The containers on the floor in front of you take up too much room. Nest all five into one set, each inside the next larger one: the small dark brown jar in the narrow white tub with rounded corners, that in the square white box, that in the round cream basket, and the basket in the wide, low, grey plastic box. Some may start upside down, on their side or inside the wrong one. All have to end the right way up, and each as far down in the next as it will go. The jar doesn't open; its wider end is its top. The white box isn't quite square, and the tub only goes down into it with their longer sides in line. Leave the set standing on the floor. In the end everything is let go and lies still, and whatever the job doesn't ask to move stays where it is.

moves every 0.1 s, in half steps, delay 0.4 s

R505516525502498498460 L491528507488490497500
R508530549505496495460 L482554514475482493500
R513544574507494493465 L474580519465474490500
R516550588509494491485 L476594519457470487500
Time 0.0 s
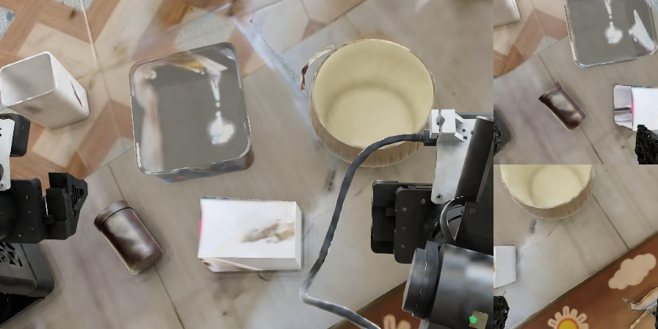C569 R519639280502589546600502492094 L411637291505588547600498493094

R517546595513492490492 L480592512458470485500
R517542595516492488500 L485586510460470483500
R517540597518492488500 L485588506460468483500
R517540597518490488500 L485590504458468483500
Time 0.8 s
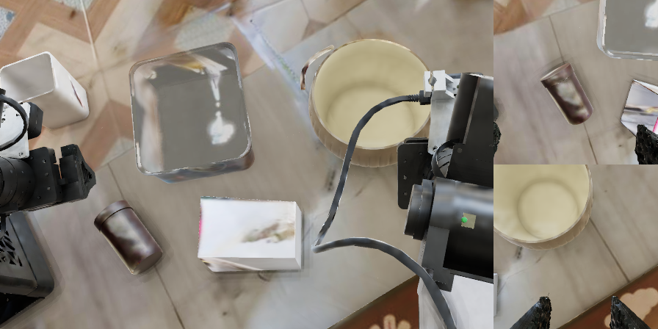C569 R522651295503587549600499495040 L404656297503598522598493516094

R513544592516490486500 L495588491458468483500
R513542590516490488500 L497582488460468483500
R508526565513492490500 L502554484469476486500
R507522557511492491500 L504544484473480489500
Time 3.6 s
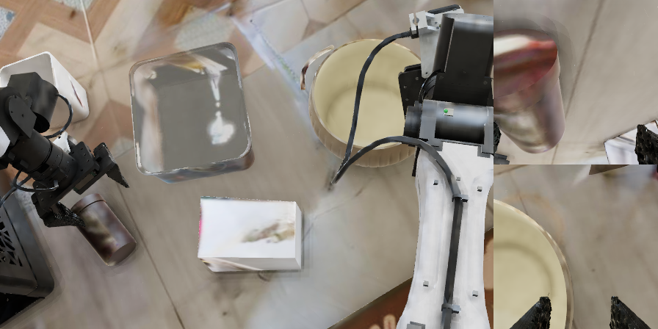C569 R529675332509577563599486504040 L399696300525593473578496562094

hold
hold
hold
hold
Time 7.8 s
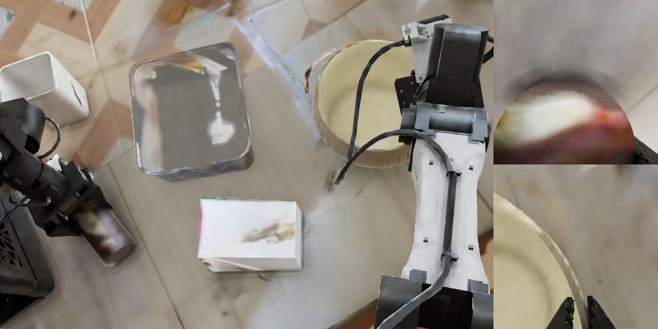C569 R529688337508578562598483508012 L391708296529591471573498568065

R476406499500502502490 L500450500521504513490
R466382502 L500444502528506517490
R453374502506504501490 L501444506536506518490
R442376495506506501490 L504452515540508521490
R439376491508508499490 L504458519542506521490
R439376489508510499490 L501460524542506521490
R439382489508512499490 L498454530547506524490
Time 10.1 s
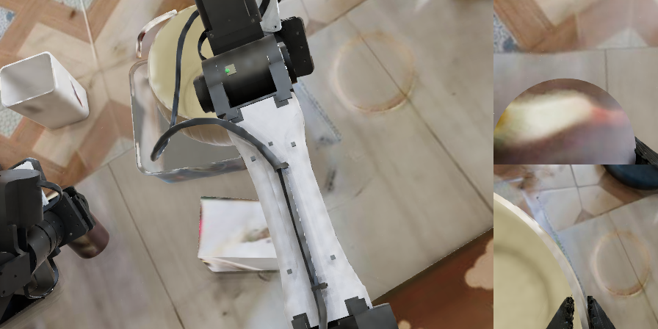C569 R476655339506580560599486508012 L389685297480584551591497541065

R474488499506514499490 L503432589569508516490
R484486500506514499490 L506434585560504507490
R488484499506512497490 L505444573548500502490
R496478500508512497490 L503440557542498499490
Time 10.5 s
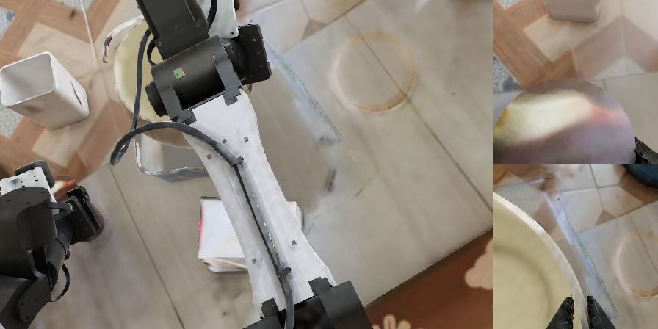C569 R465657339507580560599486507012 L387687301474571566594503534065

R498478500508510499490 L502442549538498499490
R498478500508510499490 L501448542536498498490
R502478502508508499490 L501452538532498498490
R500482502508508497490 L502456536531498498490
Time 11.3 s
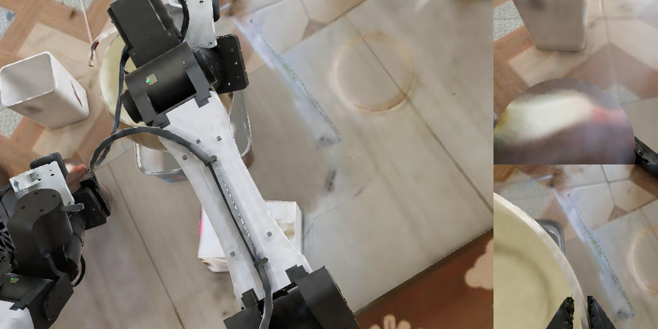C569 R458661339509581559599486504012 L388691310473557578596505529065

R499494508508508499490 L500454532531496496490
R499488506508508499490 L500450532531496498490
R501484508510506499490 L501450528529498497490
R503480508510506499490 L501450528527498497490
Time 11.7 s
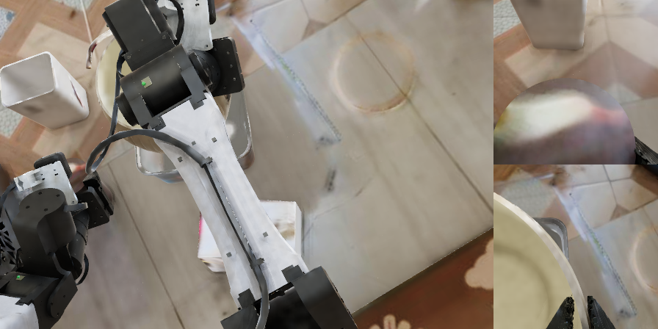C569 R456662339509581558599486504012 L388693311473556578596505529065

R503480508510506499490 L501450526527498497490
R505478509510506499490 L501450526527498497490
R503480506510506499490 L501452526525498497490
R502482504508504499490 L501456524523498497490
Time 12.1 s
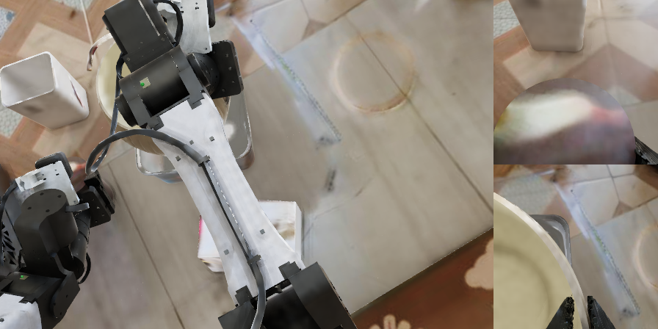C569 R456663338509581557599486504012 L388693312473555579595504529065

R502484502 L500462520519498496490
R502488500 L500468516514498498490
R502490498 L501476510510498497490
R502490498 L501482508508498499490
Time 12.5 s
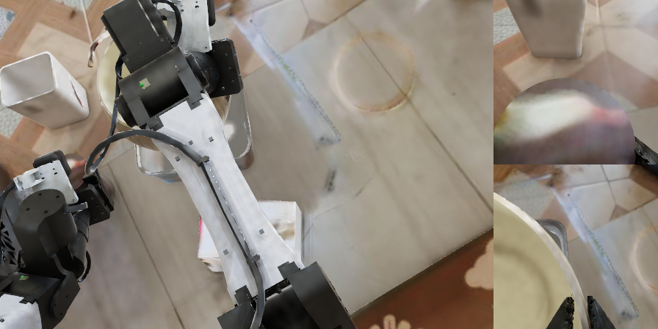C569 R456663339511580559599485501012 L388691313473552581595503530065

R500490498 L501488506
R500492498 L502490504
R502492498 L502494502
R500492498
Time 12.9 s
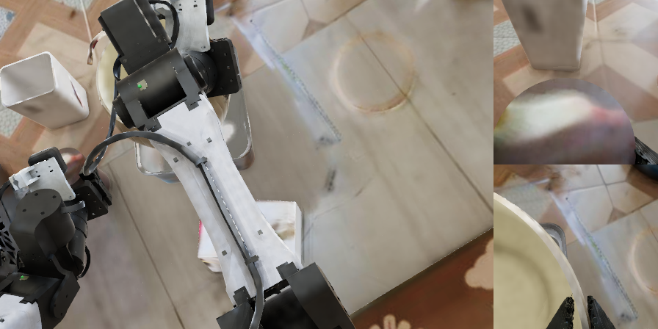C569 R456662340512579560599484500012 L388689315473548584595501531065

R500492498
R500492498
R500492498
R500492498
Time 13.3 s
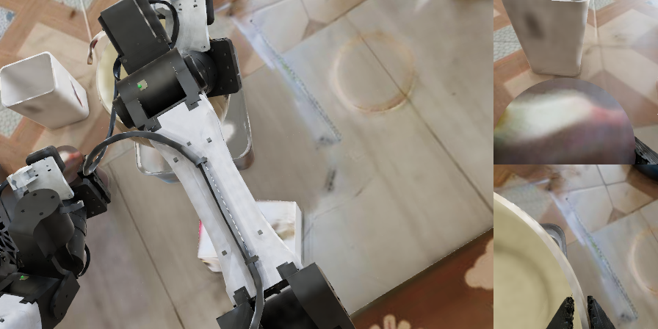C569 R456662340512579560599484500012 L387688315472546584595500531065

R500492498
R500492498
R500494498
R500496498
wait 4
R499520508500502500490 L502508502
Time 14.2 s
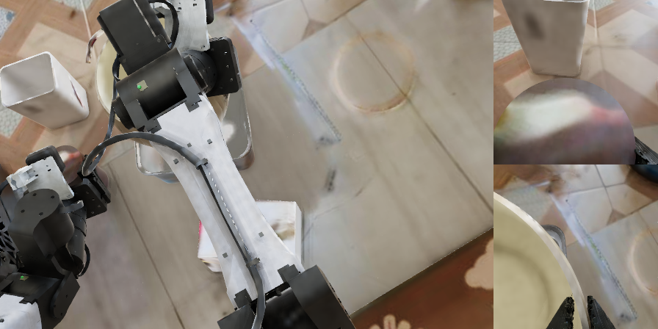C569 R456661340512578561599485500012 L387687315472546584595500531065

R500538518502504498490 L502516502498502500490
R498558516504504498490 L502520502
R498570514504506497490 L502524504
R497564510506506497490 L504528502
R493544511510506499490 L504530500
R492520513512506501490 L504526498
R495514511512506501490 L502530498
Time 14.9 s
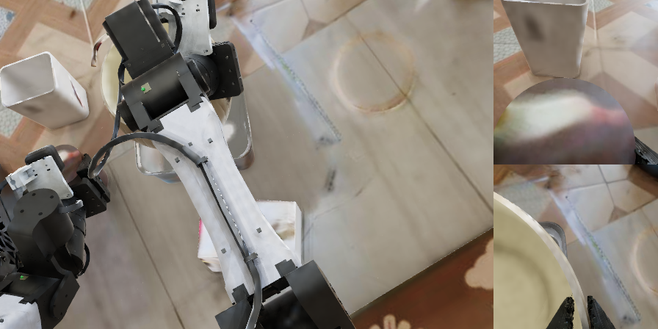C569 R456667340513579560599484500012 L387687316472545585595500531065

R497512512512504501490 L502534496
R499520508508504501490 L503538494496504500490
R499522506506504501490 L503538492496504502490
R497518508506504501490 L501540490494504501490
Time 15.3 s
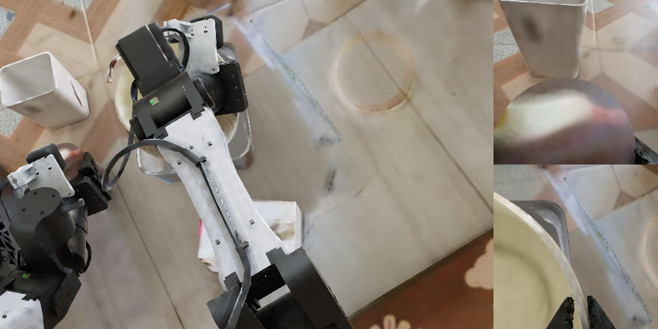C569 R456676339516579559598482498012 L388687316472544585595499531065

R497518506506502499490 L501544488492504501490
R497518506 L501544488492504501490
R500520504 L502544486492504501490
R499514506 L502544486492504501490
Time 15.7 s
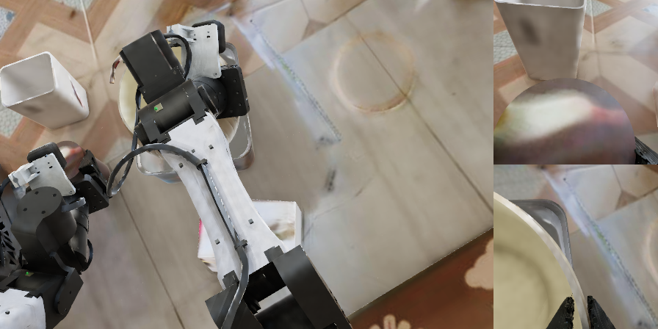C569 R456679340516578561598482497012 L388688317472543586595498531065

R499508506 L502542486492504501490
R500508504 L502540486492504501490
R500508504 L502540486492504501490
R500508502 L502540484490504501490
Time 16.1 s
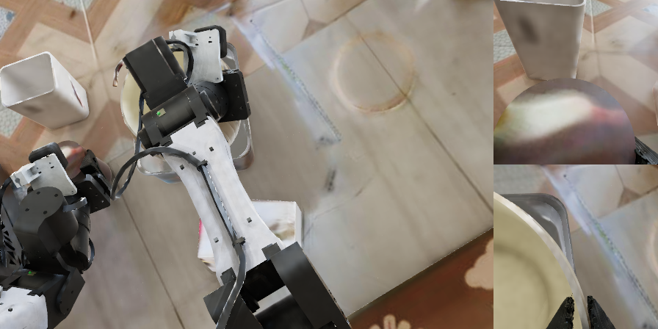C569 R456682340516577561598482496012 L388688318472543586595498531065

R500508502 L502540484490504501490
R500508502 L502534486492504501490
R500506500 L503520494496504502490
R500506500 L502506500
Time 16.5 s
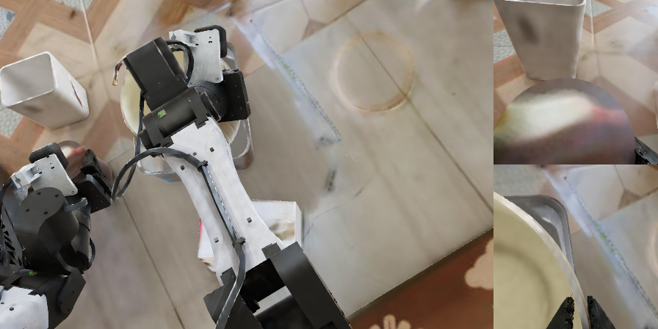C569 R456682340516577562598482496012 L388689318472542586595498531065

R500508498
R500506498
R500506498
R502506498
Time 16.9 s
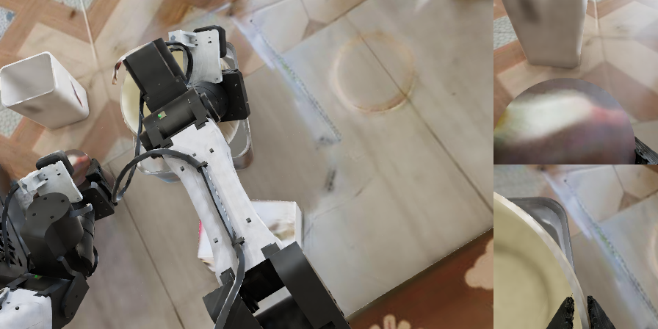C569 R456682340516576563598482496012 L388693316473545585595500531065

R500506498
R502506498
R502506498
R500506498
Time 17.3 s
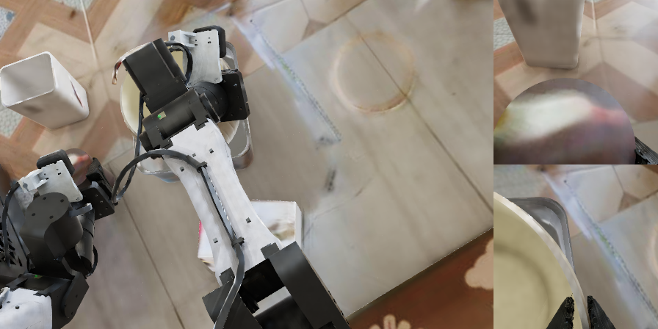C569 R456682341517576563598482496012 L388693316473545585595500530065

R500506498
R502506498
R502506498
R500506498
R500506498
R502506498
R502504498
R500504498
R500506498
R500504500498500500540 L500500500500500498530
R500504500498500500540 L500500500500500498530
R500504500498500500540 L500500500500500500526
R500504498498500500540
R500504500498500500538 L502504498
R502504500498500500519 L500504498
R500504500 L500504498
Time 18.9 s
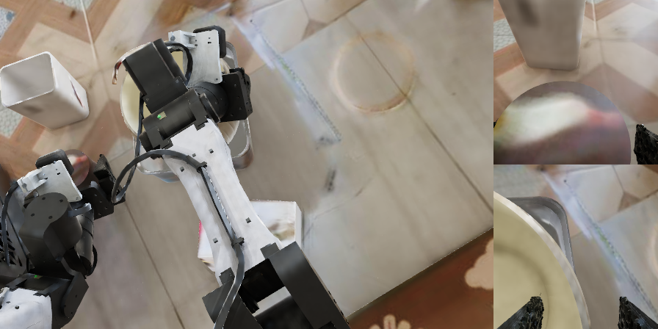C569 R456682340517576563598482495050 L388693316473545585595500530093

R500504500 L500504498
L500504498
L500504498
R500476500 L500504498
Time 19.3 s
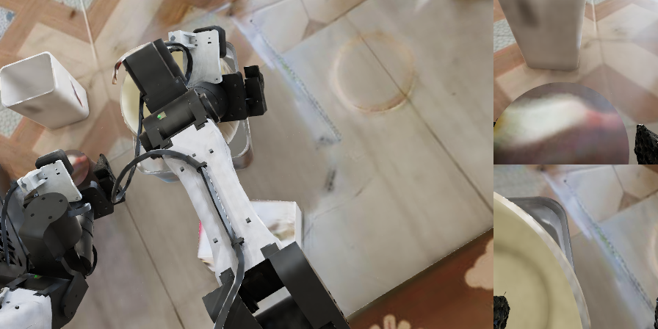C569 R456682340517576563598482495093 L388693316473545585595500530093

R500450500 L500504498
R502422500 L500500498486500496500
R504408497 L500498498475500493500
R507430491498500502500 L502492500473500491500
R522436481494502501500 L502478504481498490500
R536438470492502503500 L500484498483498490500
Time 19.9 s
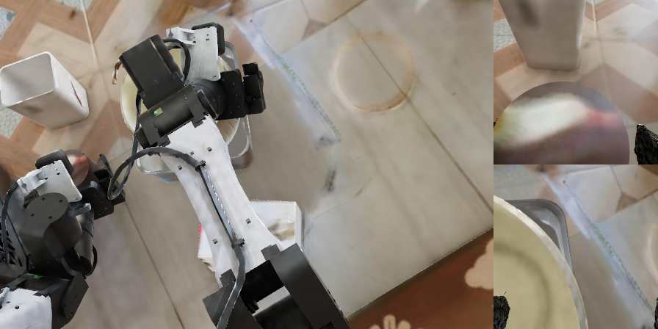C569 R455678341517576563598482496093 L388693316473545585595500530093

R541424465493500505500 L499492494481498492500
R538426470497500508500 L498486498487498492500
R549414464501500512500 L500478502491498493500
R556400456502500514500 L500474504493498493500
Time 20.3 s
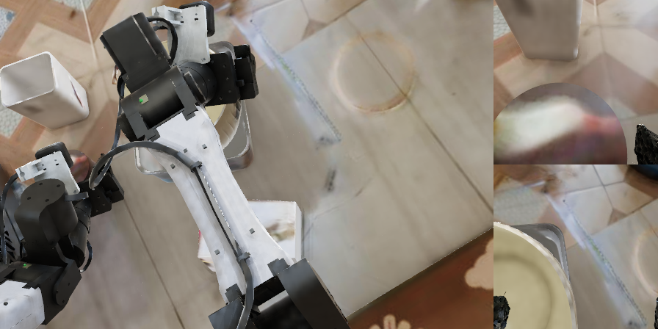C569 R455667340516576563598483495093 L388694316475555580596501529093

R556400452504498515500 L500472504493498493500
R565412445503498512500 L499470506493496493500
R565432441499496510500 L500470504491496491500
R570450438495494507500 L500470504489496491500
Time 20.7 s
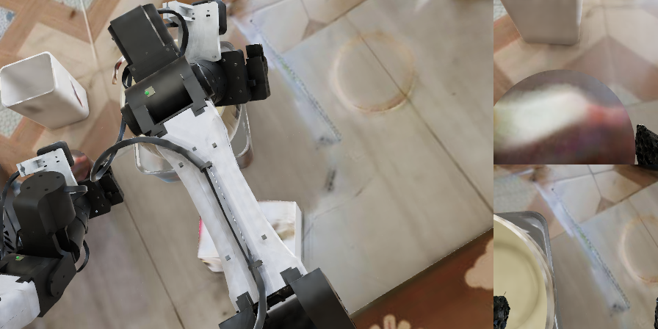C569 R461663337517579559598483495093 L388696315476563574596502529093

R572454438495494507500 L498472502487496490500
R572458436497494510500 L498476500485498492500
R570456434499492510500 L498480498485498492500
R566460433499492510500 L498484496483498492500
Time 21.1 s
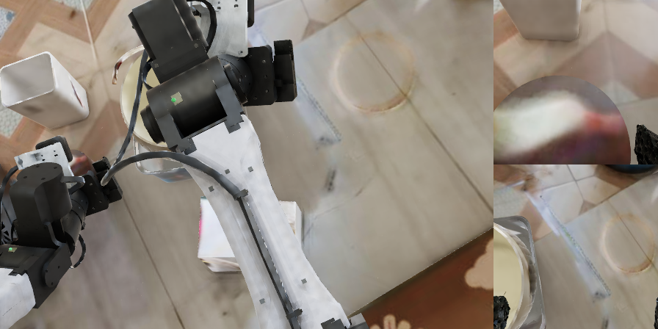C569 R469652331514579560599489492093 L388695315477566571596502529093

R564464435501490510500 L498488496483498492500
R556472440499490508500 L498490496481496492500
R549478445499490508500 L501494494479496491500
R527480463501488506500 L501496494483496494500
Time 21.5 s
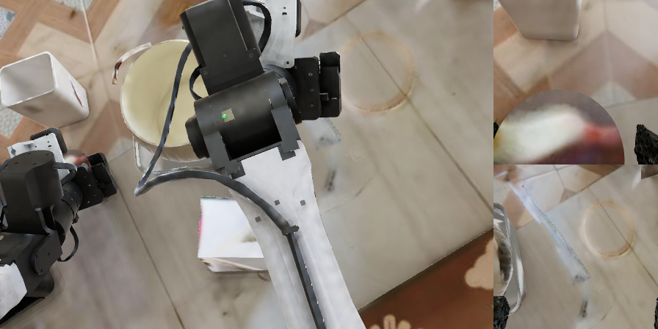C569 R483647322513581557599492489093 L388692316479572567596501529093

R518486466501488506500 L499496492483496494500
R518486468502488504500 L497494492483496494500
R514486471502490504500 L497492496487496494500
R515482474503492504500 L498492496487498494500
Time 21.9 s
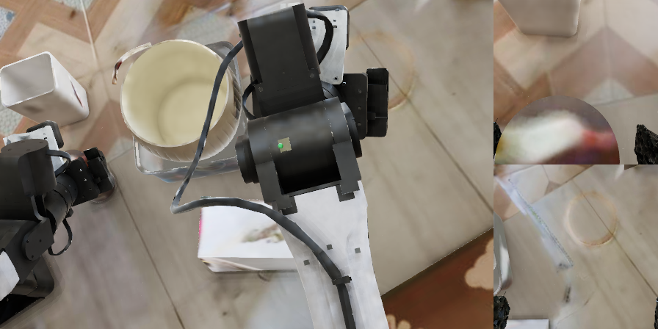C569 R494644315511582556599495488093 L388691316481576562596500529093

R513482473503492504500 L499494494483498494500
R509484475503492504500 L498494496485496494500
R511484475503492504500 L498490496485496494500
R509484475503492504500 L499492492483496494500
